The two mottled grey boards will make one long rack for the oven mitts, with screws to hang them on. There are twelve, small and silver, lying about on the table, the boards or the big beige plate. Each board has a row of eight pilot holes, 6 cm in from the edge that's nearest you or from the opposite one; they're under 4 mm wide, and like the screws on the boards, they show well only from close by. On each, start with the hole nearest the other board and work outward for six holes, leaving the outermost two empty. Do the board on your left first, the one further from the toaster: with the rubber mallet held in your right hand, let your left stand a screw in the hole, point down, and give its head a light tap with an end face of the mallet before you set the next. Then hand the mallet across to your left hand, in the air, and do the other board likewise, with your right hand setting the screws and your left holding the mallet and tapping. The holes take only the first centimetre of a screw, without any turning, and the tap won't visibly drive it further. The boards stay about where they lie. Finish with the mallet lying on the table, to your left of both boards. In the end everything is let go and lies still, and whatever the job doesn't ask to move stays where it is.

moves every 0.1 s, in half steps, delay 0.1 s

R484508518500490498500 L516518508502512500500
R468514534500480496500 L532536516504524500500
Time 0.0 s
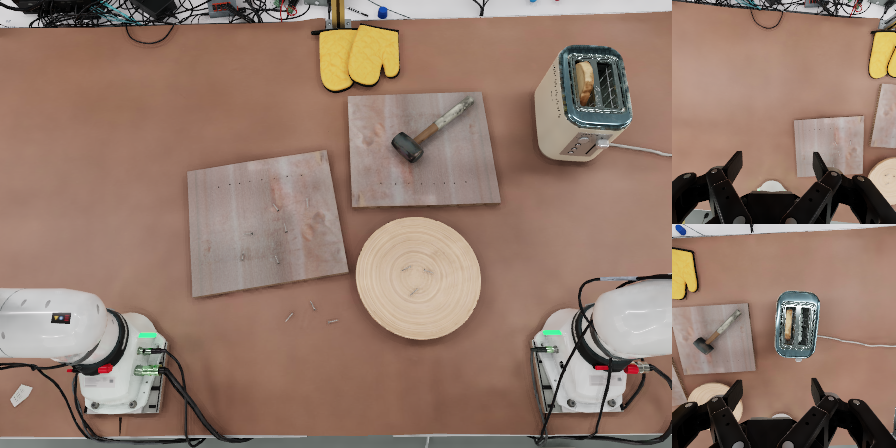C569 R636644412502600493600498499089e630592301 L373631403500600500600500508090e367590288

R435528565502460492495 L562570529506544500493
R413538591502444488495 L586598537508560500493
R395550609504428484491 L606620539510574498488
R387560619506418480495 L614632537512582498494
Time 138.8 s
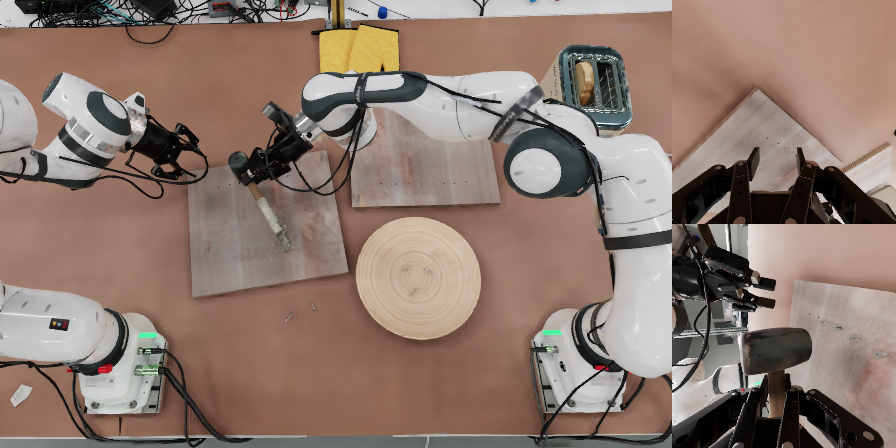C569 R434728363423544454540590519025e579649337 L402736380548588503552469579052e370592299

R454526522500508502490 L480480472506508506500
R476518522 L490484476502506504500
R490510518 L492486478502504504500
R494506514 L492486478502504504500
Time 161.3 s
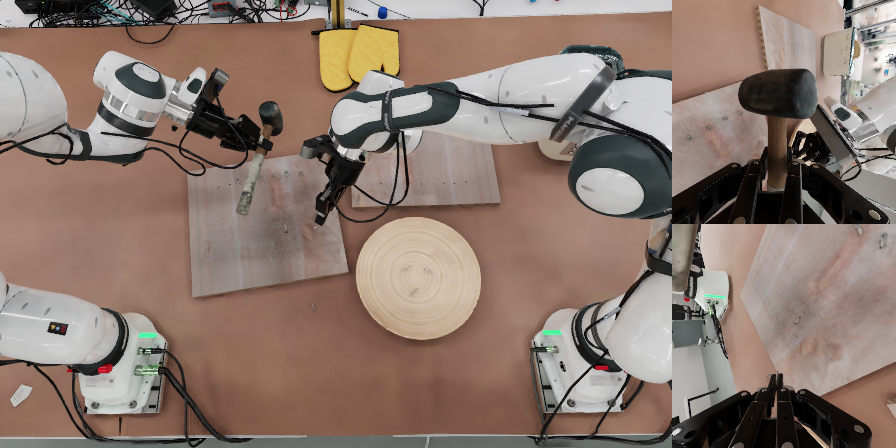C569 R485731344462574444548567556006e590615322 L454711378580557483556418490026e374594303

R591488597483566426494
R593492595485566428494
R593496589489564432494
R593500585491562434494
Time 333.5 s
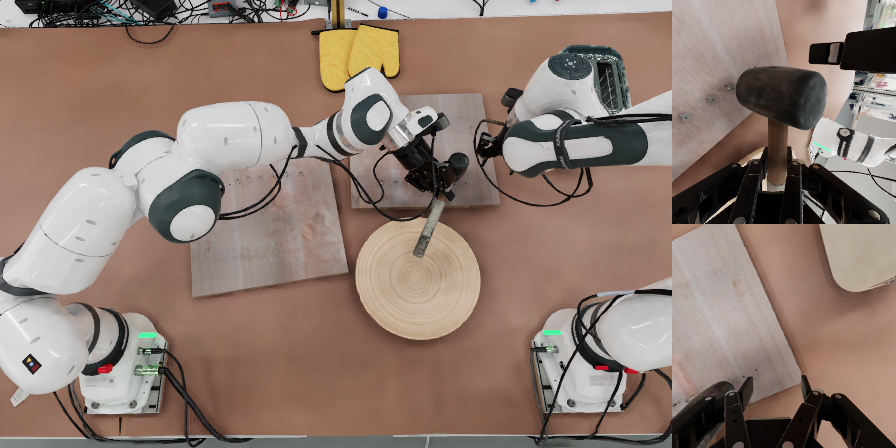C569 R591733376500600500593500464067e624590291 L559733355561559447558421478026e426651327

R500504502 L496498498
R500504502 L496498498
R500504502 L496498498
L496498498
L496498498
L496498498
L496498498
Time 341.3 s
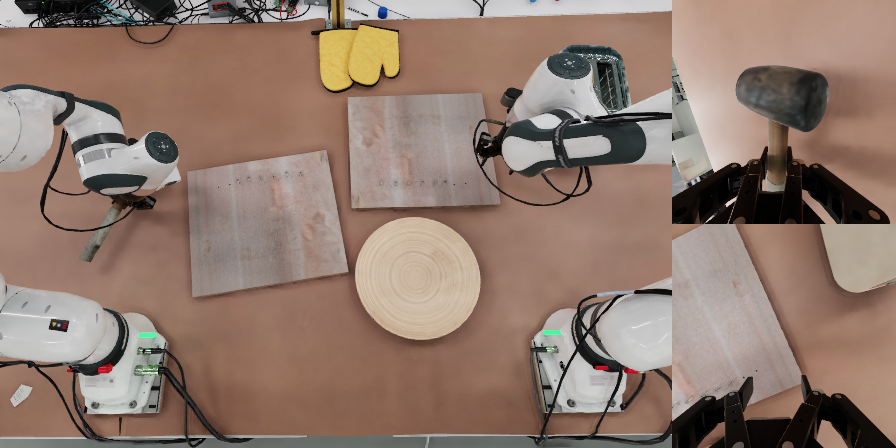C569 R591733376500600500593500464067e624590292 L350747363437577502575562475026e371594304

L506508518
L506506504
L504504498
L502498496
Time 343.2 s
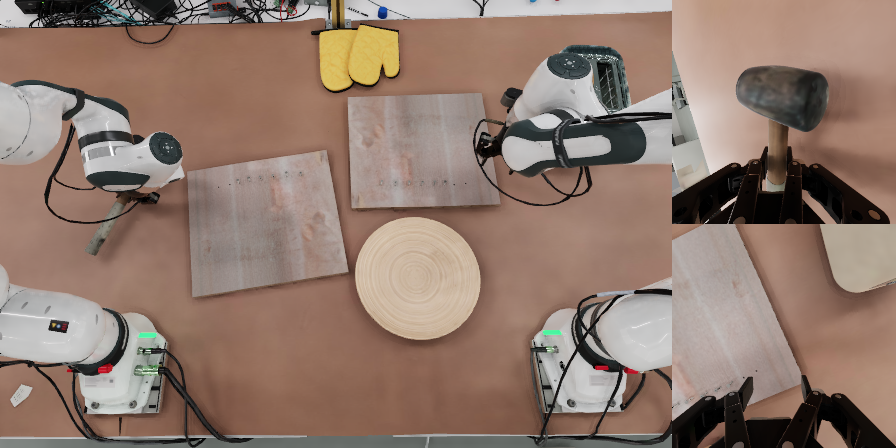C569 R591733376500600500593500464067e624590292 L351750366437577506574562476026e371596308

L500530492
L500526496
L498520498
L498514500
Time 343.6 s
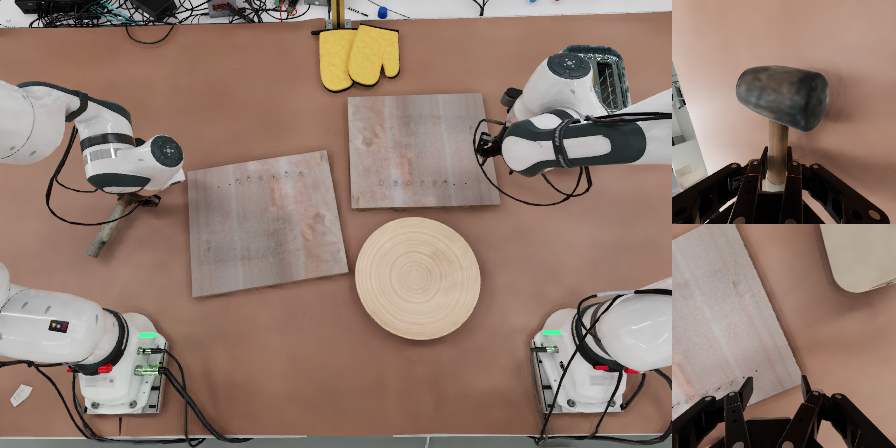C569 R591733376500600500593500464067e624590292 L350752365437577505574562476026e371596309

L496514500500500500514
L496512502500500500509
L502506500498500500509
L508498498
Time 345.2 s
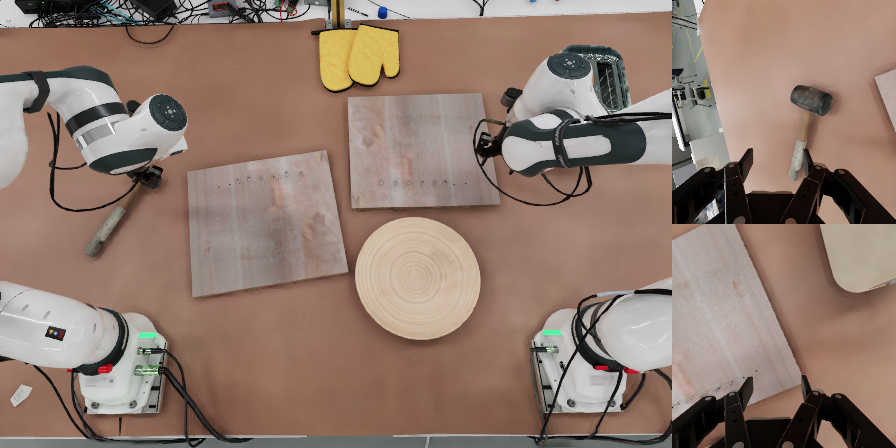C569 R591733376500600500593500464067e624590292 L364715368436576509573564478068e370589279

L504504468488498498500
L504518470488498498500
L506518474488498498500
L506516476488500498500
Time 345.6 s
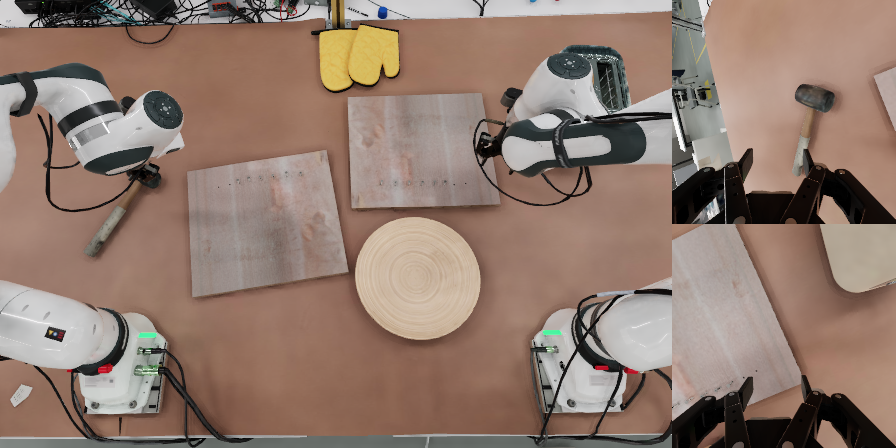C569 R591733376500600500593500464067e624590292 L363714366436576508574564478068e369588274

L504512482490500498500
L502508490492500500500
L500506498
L498504502
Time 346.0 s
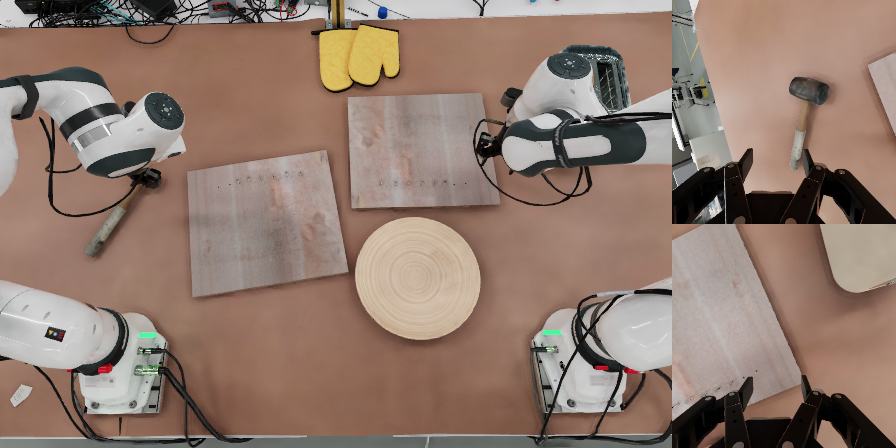C569 R591733376500600500593500464067e624590292 L364715363436577505574563475068e369588274

L498504504
L500504504
L500504506
L502502506
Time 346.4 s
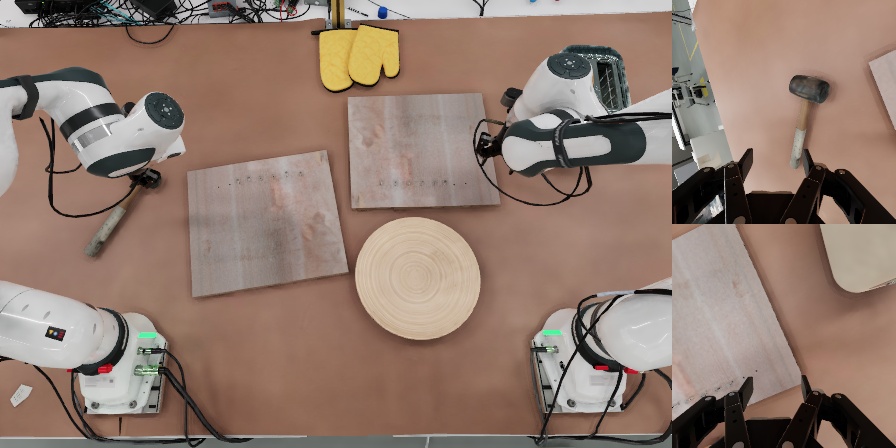C569 R591733376500600500593500464067e624590292 L364716363436577505574563475068e369588275

L502502506
L504500508
L504498508
L502498506
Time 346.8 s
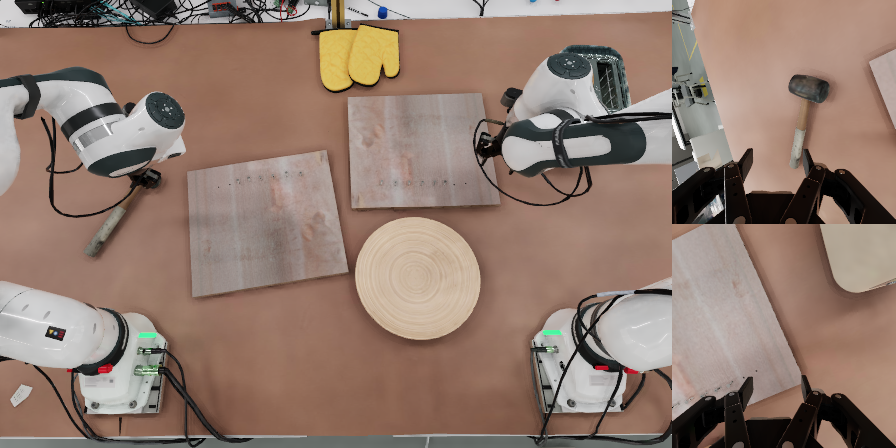C569 R591733376500600500593500464067e624590292 L364716364436577504574563475068e369588275

hold
hold
hold
hold
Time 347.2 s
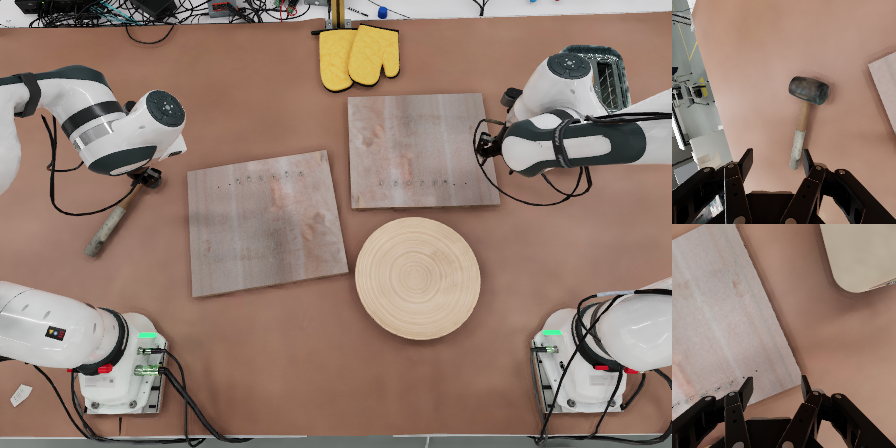C569 R591733376500600500593500464067e624590292 L364716364436577505574563475068e369588276

hold
hold
hold
hold
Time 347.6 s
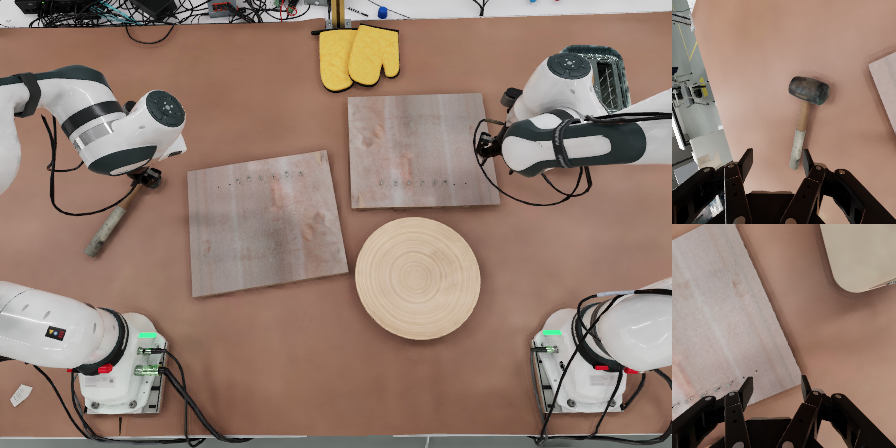C569 R591733376500600500593500464067e624590292 L364716364436577505574563475068e369588276

hold
hold
hold
hold
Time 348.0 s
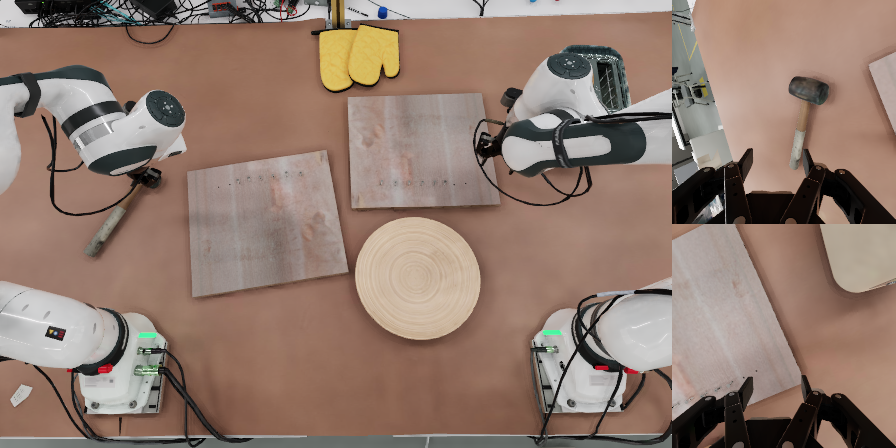C569 R591733376500600500593500464067e624590292 L364716364436577505574563475068e369588276

hold
hold
hold
hold
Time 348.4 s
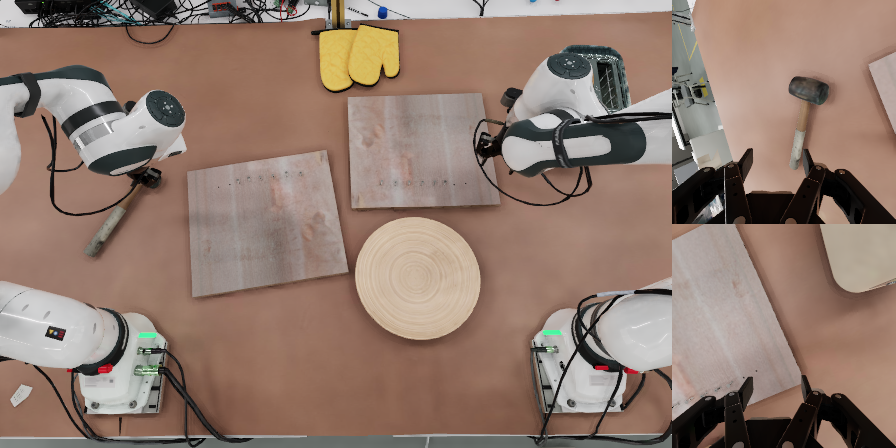C569 R591733376500600500593500464067e624590292 L364716364436577505574563475068e369588276

done
